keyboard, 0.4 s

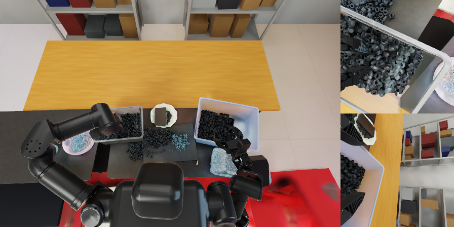R 293 918 312, -29 28 92, 96 3 29, 94. L -300 1040 358, -5 97 25, -51 -24 83, 26. Camera 1170, 1 92 40, 100 -1 0

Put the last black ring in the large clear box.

L> d9 r73 s42 k1 q2 j1
